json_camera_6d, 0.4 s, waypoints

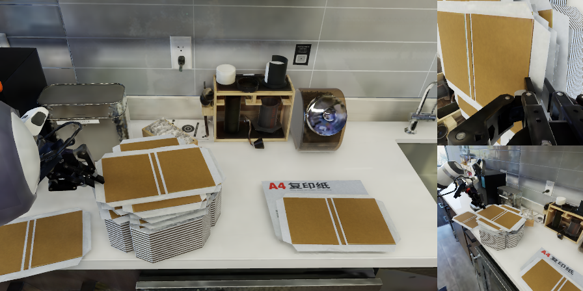R -283 82 862, 63 44 64, -70 68 21, 14. Camera 777, 2 -79 -62
{"arm": {"position": [-0.283, 0.082, 0.862], "rotation": [0.345, 0.584, -0.735, -0.700, 0.682, 0.213], "gripper": 0.014}}

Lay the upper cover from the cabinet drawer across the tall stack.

{"arm": {"position": [-0.285, 0.079, 0.860], "rotation": [0.348, 0.585, -0.733, -0.702, 0.681, 0.209], "gripper": 0.000}}
